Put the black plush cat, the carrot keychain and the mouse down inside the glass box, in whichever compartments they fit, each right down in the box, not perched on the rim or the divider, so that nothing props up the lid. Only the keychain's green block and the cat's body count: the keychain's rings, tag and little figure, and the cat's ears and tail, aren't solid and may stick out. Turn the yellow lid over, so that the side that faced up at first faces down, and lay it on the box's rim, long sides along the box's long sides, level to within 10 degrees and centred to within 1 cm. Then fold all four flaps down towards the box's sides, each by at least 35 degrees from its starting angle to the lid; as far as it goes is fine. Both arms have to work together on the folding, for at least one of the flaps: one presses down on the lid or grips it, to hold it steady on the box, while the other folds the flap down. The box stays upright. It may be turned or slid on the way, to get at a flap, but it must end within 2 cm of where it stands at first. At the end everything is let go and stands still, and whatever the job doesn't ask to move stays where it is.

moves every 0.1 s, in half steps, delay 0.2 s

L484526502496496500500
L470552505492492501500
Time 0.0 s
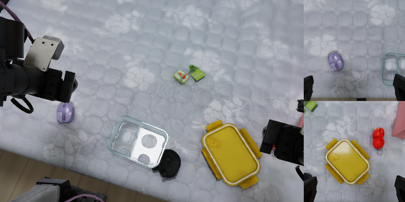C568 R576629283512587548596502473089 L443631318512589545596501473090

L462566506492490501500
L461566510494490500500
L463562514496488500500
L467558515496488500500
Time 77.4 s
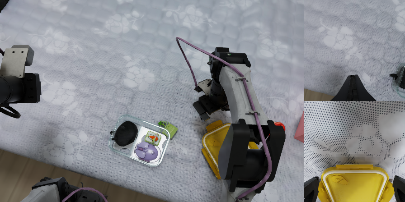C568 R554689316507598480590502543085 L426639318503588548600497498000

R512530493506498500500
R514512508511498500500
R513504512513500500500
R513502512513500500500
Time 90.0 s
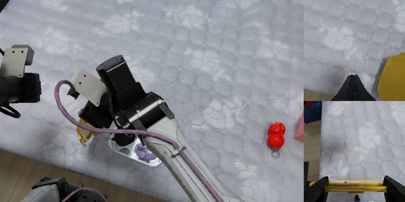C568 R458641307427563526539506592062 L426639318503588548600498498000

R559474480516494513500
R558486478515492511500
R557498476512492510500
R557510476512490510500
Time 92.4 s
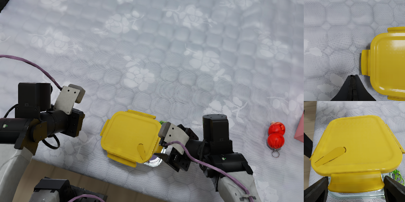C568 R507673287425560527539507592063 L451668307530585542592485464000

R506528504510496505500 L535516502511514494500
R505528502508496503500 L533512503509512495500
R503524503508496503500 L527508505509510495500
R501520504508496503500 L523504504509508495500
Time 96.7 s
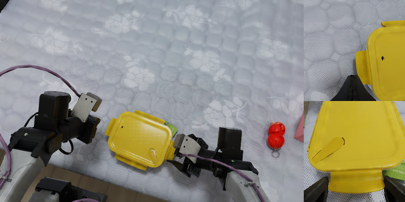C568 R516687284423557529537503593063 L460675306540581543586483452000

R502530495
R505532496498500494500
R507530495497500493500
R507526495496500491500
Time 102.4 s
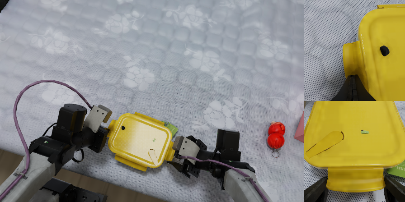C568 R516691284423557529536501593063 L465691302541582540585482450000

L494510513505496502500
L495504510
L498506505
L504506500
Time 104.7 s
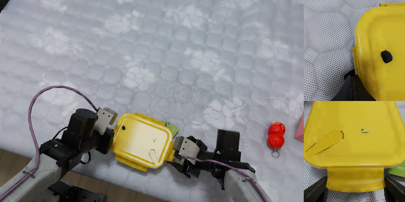C568 R517691284424558529536501593063 L468694302538581544586485452000

R498496501 L504500499
R496496501
R498496501
R498498501 L484476497
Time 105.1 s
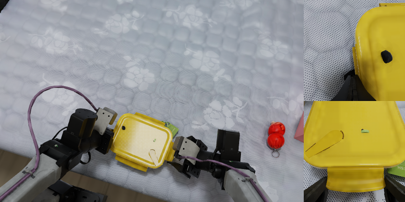C568 R517691284424558529536501593063 L468694302539581544586485452000

R500498500 L466452496501500502500
R500500500500500500500 L457438493
L470440471502498512500
L486456439498496518500
L495470412496492523500
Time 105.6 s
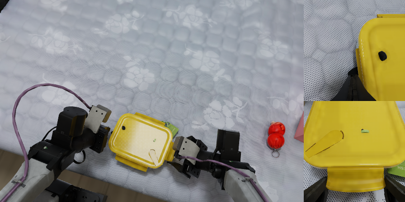C568 R517691284424558529536501593063 L466686303542578547586482453000

L480482441494486524500
L477488451497476525500
L482492453499468526500
L501484440504472526500
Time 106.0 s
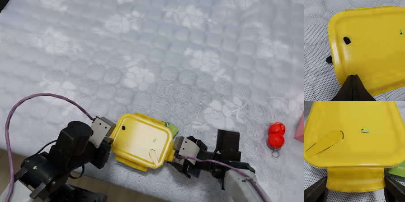C568 R517691284424558529536501593063 L470680291544578545583484446000

L507480457510464522500
L509486478514456520500
L517494487518454519500
L505486509521460511500
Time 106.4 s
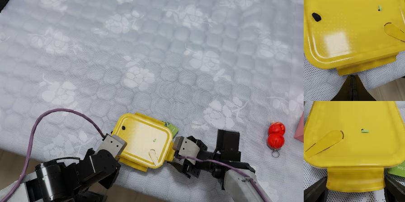C568 R517691284424558529536501593063 L477680276538584539582489444000

L515490511523464504500
L523498510524468502500
L522512509522478502500
L514520520522482500500
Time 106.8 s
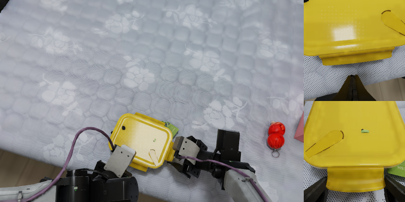C568 R517691284424558529536501593063 L481683271526587542588496453000

L503518531521486494500
L495526532522490496500
L491526533520492501500
L494520534520492503500
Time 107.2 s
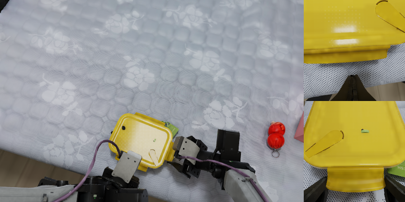C568 R517691284424558529536501593063 L485689268523587544591498458000

L497504533520494501500
L495496532520494503500
L490492536521494505500
L489494538520494507500
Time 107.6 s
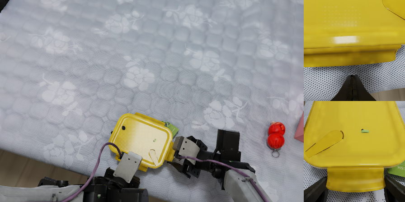C568 R517691284424558529536501593063 L485695269524586545591496459000

L488494547521494509500
L489492549519496510500
L487490545519498510500
L490490540519500510500
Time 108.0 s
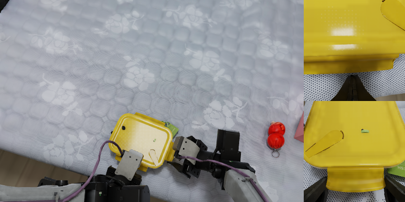C568 R517691284424558529536501593063 L487695271525585546592494461000

L491490538517500511500
L491490540517498511500
L490492536515498511500
L489490528514498510500
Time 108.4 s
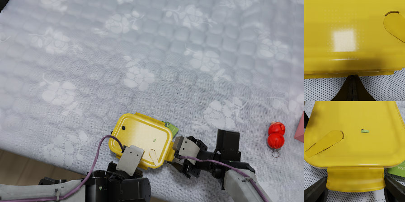C568 R517691284424558529536501593063 L487695274525585547592495461000

L488488519516498509500
L488488519516498509500
L488488519516498509500
L487486522516498509500
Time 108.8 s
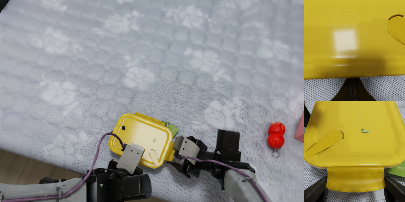C568 R517691284424558529536501593063 L487695275524585547592496461000

L486486520516498509500
L486488520516498509500
L486488520516498509500
L486488520516498509500
L486488520516498509500
L487486522516498509500
L487488522515496507500
L488488519514496508500
L490488519513496506500
L490488519513496506500
L492488518513496506500
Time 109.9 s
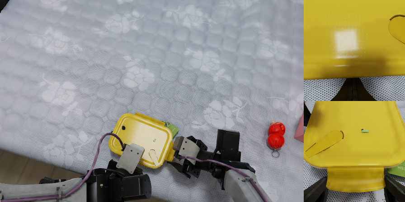C568 R517691284424558529536501593063 L487695276523585548592497460000

L492488518513496506500
L492488518513496506500
L492488518512496504500
L492488518512496504500
L495488515510498505500
L495488515510498503500
L497490514510498503500
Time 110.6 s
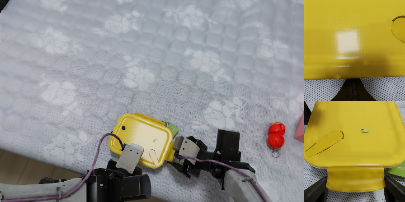C568 R517691284424558529536501593063 L486695276522584549592499461000

L497490514510498503500
L497490514510498503500
L497490514510498503500
L497488514510498503500
L497490514510496503500
L498490511507498502500
L500490511507498502500
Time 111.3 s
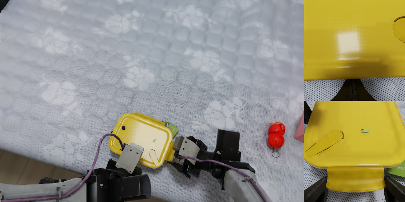C568 R517691284424558529536501593063 L486695276522584550592500460000

L500490511506498500500
L500490511506498500500
L500490511506498500500
L499490509506498500500
L501490508506498500500
L501490508506498500500
L502490510506496500500
L502490510506496500500
R500500500500500500514 L494468489506498500500
R500500500500500500513 L487446471506498498500
R500498500500500500507 L483436460
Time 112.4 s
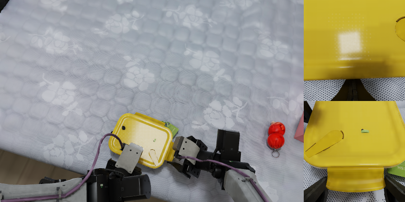C568 R517691284424558529537502593065 L485694277520584551592502460000

L476428481488494502500
L471428507475492512500
L473446514473492512500
R499496503 L477472519463502516500
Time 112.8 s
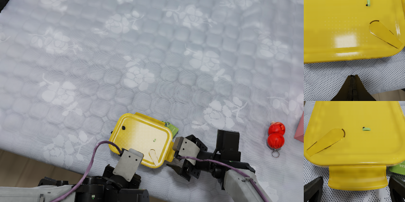C568 R517692283424559528537503593075 L486683272525582551591498459000

R499496503 L477498524453512518500
R504468500 L482512532451512516500
R510438498 L498516522450518510500
R515414499 L509522512453522505500
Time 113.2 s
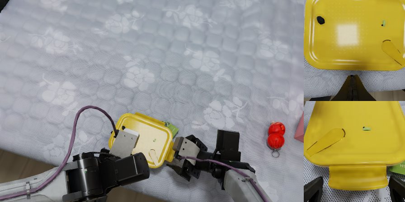C568 R517692283424559528537503593075 L483676281517590540594496467000

R511430500 L511516500464520501500
R503458490489496504500 L511510511471518498500
R499478485479496506500 L511508517475514497500
R498480490477496507500 L509508531475510497500
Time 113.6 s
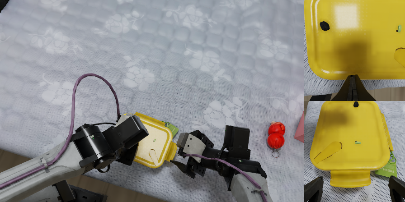C568 R519681285425558532538498593075 L482679286513597523594495466000

R500480494481498505500 L510510526478510498500
R498484494482498504500 L511506517481510496500
R497490493487498505500 L509502507485508495500
R497496499476498505460 L507500497487506494500
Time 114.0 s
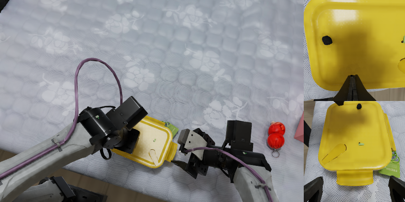C568 R519677284424561525537507593075 L482680292512598512593493463000

R496500501463496505460 L505500492490504495500
R498500505470496505460 L507500489490504495500
R499500496480498503464 L505500492492502497500
R498500488490498502473 L505500492492500497500
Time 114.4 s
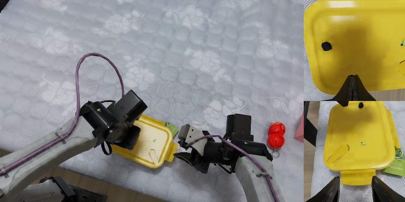C568 R519677285423562517536519591031 L483681294513599510592491461000

R497500493494498502500 L505500492492500497500
R497504499490498502500 L505500492492500497500
R499510503485498501500 L506500493492500497500
R498516505479498501500 L506500493492500497500
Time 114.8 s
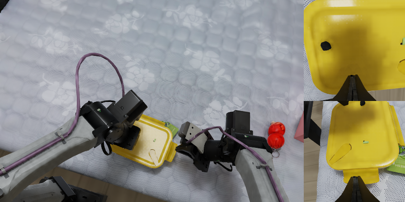C568 R519677284423562513536525590000 L483681294513599509591491460000

R498518505477498502500 L506500493492500497500
R496514501482498503500 L503500492492500497500
R495506498486498503500 L503500492492500497500
R494502496492498501500 L504500494494500496500
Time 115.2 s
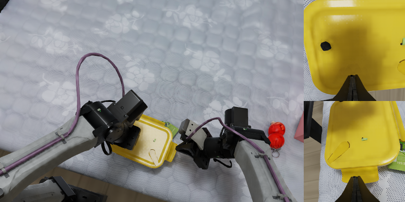C568 R520679285422563508536532588000 L483681293513599509591491460000

R495500498494498502500 L504500494495500498500
R496500500 L502500495
R496500500 L502500495
R496500500 L502500495
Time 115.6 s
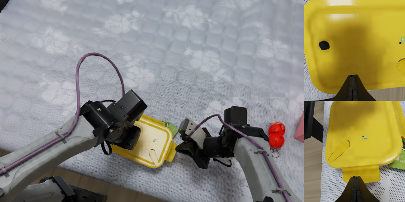C568 R520680284422563506535535587000 L483681293514599508591490460000

R496500501 L502500495
R496500501 L502500495
R496500500 L503500497
R496498500
R496498500
R496498500
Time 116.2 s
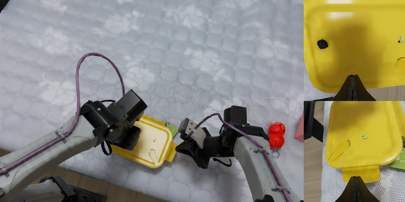C568 R520680285422562506535536586000 L483681293514599507591489460000

R496498500
R496498500 L500514500
L500526500
R497522499 L500538500
R499542496 L497548499
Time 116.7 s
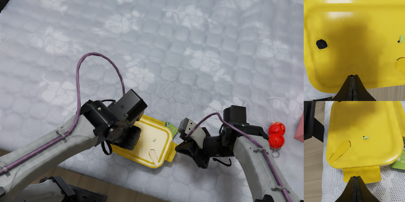C568 R519680284422562505535536586000 L484681293515599506591489461000

R500558496 L497552499
R500564494 L500550500
R502558499 L503536501
R501552504506500500500 L503522501
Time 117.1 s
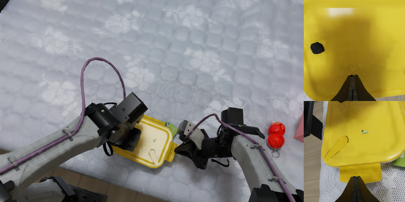C568 R519684284422562504535538586000 L483686292514599505591489461000

R501536504506500500500 L503514501
R501522502506500500500 L502514499
R501512502 L499516496
R499510498 L496516495
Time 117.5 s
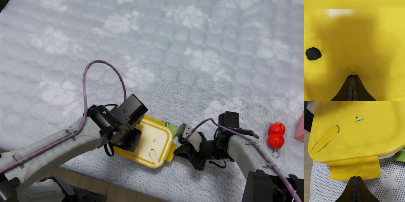C568 R519692284422562503534539586000 L484689293515599506591489461000

R497512497 L495516493
R487510499 L496516495
R481510501 L495516493
R478508500 L496516495
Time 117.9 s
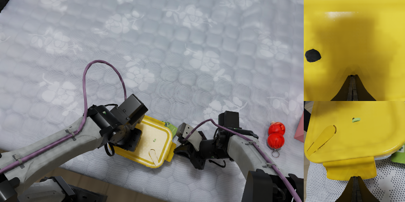C568 R519692285422562505534537587000 L484689293515599506591489461000

R481506501 L495516493
R484506502 L496514495
R484504502 L495516493
R484504502 L495516493
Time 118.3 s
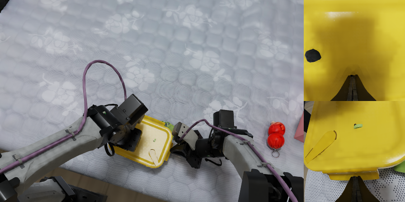C568 R516693286422563504533536587000 L484689293515599506591489461000

R491502499 L495516493
R495502498 L495516493
R497502497 L495516493
R497502497 L495514493
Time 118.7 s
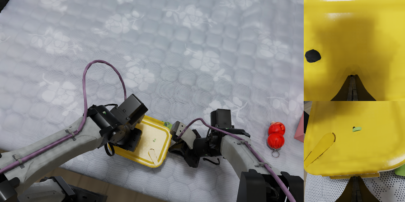C568 R515693286423563504534537586000 L484689293515599507591489461000

R497502497 L495514493
R497502497 L495514493
R497502497 L495514493
L495514493
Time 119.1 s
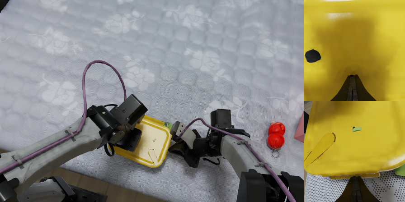C568 R515693286423563504534537586000 L484689293516599507591488461000

L495514493
R497496499 L495514493
R497496499 L495514493
R497496499 L495514493
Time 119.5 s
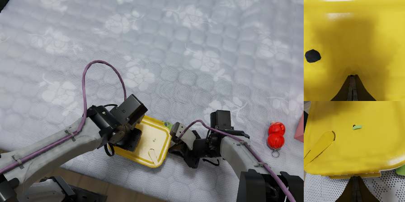C568 R515694286422563504534537586000 L484689293516599507591488461000

R498494501 L495514493
R498494501 L495514493
R498494501 L495514493
R525460503496500500500 L495514493
R550428509490502497500 L495514493
R543418535482502492500 L495514493
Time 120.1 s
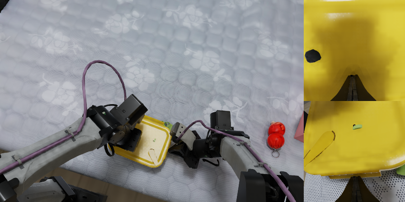C568 R515694286422563504535537586000 L484689293516599507591488461000

R526428552476502488500 L495514493
R505450552466500483500 L495514493
R499482526462500484500 L495514493
R490496525458504484500 L495514493
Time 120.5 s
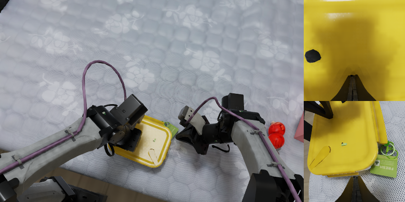C568 R520682294423564506537537585000 L484689293516599507591488461000

R482498530457506482500 L495514493
R470494552458506479500 L495514493
R477496536465504481500 L495514493
R472508528465506481500 L495514493
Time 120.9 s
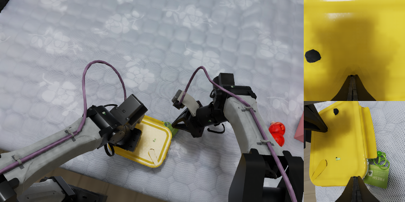C568 R516678305427568495539548579000 L484689293516599507591488461000

R466516523465508481500 L495514493
R452522537465506481500 L495514493
R463520527472506483500 L495514493
R482536513477506485500 L495514493
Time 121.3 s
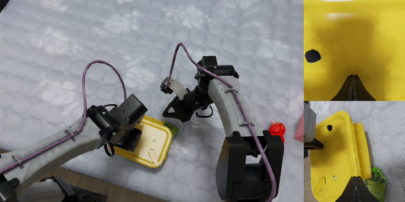C568 R508678313431571487542555572000 L484689293516599507591488461000

R500550500482506487500 L495514493
R509560501487504488500 L495514493
R512568504492502490500 L495514493
R513570501495502491500 L495514493
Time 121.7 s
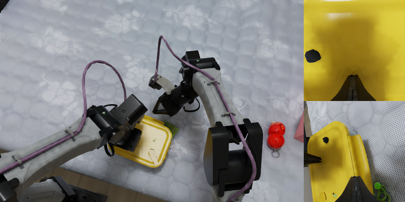C568 R502681315433572481545559567000 L484689293516599507591488461000

R514570497497502493500 L495514493
R513554500499502492500 L495514493
R511536502499500492500 L495514493
R510524505500500494500 L495514493
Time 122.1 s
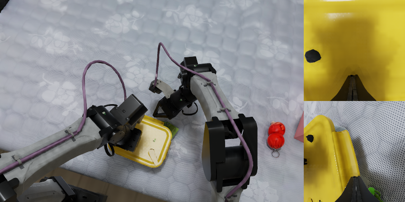C568 R502690315433572480546561564000 L484689293516599507591488461000

R510522498499500492500 L495514493
R509522495497500493500 L495514493
R506520483497500493500 L495514493
R502514478497500493500 L495514493
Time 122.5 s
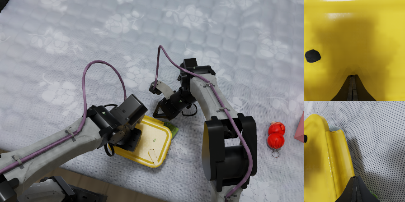C568 R502692316433572481546560565000 L484689293516599507591488461000

R502508478499498492500 L495514493
R501494485503498492500 L495514493
R500484489506498493500 L495514493
R501482487506500493500 L495514493
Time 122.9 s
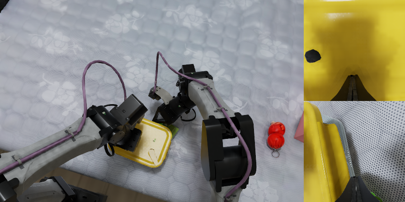C568 R502696312434572478547563562000 L484689293516599507591488461000

R501482485504500494500 L495514493
R502484489 L495514493
R503486492 L495514493
R503486492 L495514493
